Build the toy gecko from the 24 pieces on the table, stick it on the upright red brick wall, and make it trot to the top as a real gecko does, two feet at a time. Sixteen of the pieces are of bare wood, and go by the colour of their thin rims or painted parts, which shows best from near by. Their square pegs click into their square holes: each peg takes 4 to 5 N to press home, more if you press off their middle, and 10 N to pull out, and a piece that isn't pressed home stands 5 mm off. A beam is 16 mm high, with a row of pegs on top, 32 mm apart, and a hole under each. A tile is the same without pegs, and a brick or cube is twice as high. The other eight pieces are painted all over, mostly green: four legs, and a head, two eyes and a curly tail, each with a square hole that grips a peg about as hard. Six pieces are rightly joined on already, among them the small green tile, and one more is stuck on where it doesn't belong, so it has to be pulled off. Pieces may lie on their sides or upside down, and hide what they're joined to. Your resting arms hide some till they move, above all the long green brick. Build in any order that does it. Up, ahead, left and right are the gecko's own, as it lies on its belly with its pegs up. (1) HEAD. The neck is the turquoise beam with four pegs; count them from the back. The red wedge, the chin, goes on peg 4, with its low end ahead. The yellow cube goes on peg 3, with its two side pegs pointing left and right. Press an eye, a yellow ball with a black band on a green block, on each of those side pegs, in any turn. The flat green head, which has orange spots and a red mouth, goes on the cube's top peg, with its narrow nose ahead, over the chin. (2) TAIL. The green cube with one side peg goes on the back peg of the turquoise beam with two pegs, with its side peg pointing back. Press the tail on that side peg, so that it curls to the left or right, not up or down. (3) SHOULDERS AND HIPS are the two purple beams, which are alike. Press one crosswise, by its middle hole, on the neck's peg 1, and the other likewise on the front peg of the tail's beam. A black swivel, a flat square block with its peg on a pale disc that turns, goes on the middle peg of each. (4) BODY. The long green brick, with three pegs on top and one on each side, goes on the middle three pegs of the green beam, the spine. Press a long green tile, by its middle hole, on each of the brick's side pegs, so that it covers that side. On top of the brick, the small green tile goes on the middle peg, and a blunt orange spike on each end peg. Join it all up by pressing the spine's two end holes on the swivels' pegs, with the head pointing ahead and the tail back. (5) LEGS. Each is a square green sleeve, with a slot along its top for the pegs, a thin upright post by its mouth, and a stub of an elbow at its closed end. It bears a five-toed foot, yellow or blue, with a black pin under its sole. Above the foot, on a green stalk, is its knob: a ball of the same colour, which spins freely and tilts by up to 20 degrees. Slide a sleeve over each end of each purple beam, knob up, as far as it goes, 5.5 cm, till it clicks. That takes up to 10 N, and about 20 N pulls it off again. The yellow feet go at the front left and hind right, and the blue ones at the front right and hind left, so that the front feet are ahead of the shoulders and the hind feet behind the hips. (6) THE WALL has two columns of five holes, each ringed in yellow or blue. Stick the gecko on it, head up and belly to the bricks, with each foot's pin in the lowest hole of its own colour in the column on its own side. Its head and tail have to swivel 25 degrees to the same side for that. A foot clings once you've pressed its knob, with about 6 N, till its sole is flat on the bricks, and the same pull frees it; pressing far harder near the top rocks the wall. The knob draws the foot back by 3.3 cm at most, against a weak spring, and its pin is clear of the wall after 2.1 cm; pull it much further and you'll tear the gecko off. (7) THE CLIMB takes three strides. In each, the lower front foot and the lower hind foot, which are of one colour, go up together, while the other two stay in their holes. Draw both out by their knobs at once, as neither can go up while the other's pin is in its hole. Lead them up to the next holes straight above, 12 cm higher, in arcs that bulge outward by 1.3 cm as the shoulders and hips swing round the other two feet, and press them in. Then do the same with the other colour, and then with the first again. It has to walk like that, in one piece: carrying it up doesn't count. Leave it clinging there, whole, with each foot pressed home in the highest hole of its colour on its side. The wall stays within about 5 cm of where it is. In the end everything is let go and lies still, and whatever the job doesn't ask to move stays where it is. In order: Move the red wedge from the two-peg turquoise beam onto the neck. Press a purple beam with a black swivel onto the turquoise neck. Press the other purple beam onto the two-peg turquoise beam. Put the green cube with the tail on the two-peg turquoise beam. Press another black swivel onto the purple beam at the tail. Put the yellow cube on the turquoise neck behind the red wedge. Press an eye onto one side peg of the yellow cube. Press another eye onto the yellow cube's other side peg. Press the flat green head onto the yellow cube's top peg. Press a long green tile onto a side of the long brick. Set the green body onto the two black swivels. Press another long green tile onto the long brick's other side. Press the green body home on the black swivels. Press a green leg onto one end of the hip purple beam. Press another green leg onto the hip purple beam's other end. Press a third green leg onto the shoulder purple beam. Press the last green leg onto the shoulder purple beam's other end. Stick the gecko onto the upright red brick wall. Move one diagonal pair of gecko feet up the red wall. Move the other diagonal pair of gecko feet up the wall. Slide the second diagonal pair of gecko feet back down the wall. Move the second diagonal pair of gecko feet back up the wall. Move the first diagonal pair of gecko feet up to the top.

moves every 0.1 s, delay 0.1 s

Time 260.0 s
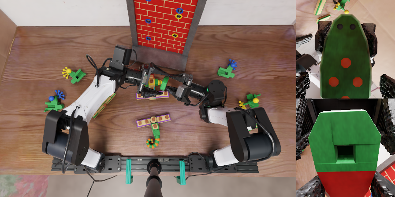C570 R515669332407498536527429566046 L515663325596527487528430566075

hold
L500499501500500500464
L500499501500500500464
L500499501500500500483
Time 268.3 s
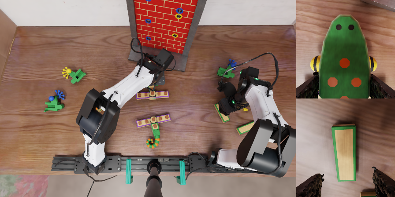C570 R588705312500600500593500536054 L503699347499594535600499506049

hold
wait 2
R499511500 L499505502499500499490
R498521501 L499508504
R498519499 L500508504
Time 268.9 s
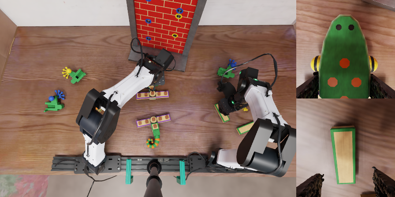C570 R588708312501600501594499535054 L503700347498594535600500506049

R497517497 L500508502498501499490
R499515500 L500505502
R498516499 L501505502
R498514498 L501505501499502499490
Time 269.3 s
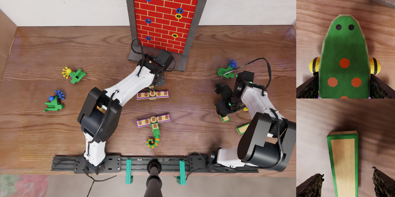C570 R588714312500600500594500535054 L502702348498594534600500506049

R498511499 L501505500
R499509500 L501505500
R499506500 L501504501498501499490
R499503500 L501506501
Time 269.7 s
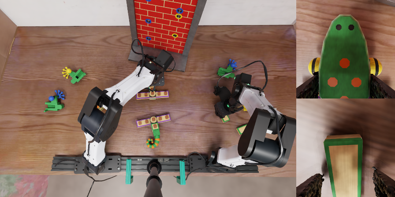C570 R587718312500600500594500535054 L502703347497594534600501506049

L501507501498501500490
L501508500497501500490
L501510500497501500490
L501510500497501500490
L501510500497501500490
L501510500497501500490
L501510500497501500490
L501510500497501500490
L501510500497501500490
L501510500497501500490
L501510500497501500490
L501510500497501500490
L501510500497501500490
L501510500497501500490
L501510500497501500490
L501510500497501500490
R500500500500500500467 L501500501499501499490
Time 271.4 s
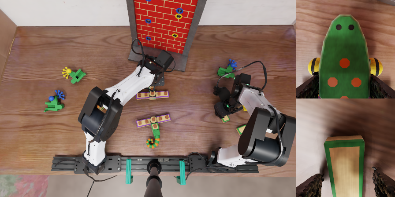C570 R587718312500600500594500535054 L502703347497594534600501506049

R500500500500500500467 L501493502501500498490
R500500500500500500485 L502488502503500498490
R500500500500500500491 L502488503502500497490
R500500500500500500491 L502489504502501497490
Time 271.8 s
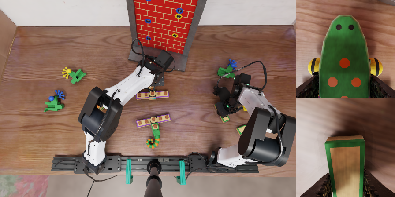C570 R587718312500600500594500535031 L502703347497594534600501506049

R500500500500500500491 L502488505502501496490
L502488505502502496490
L502493505501502496490
L501496504500501497490
L501499504
L501501503500501498490
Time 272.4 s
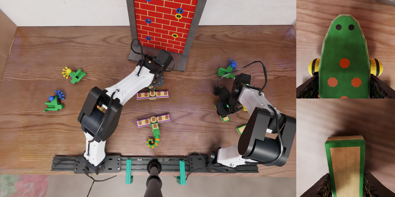C570 R587718312500600500594500535031 L502703348498594533600500505049

L502503502499501499490
L501504500
L501506500
L501507500498501500490
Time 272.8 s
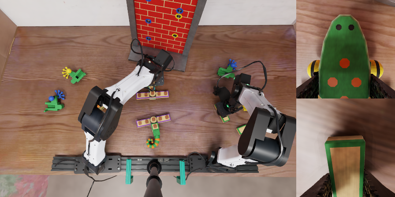C570 R587718312500600500594500535031 L502704348499594533600500505049

L500507500
L500506500
L500506500
L500507500
L500507500
L500506500
L500507500
L500506500
L500506500
L500507500
L500507500
L500506500
L500506500
L500506500
L500506500500501499490
L501506500
L500506500501501498490
L497514494497501500490
L494523487493501502490
L491531480489501504490
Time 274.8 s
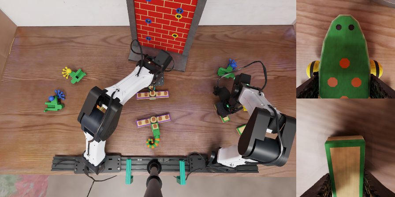C570 R587718312500600500594500535031 L502704348499594534600499505049

L487539474486501505490
L488536476487501505490
L490529480489501504490
L490530480489501504490
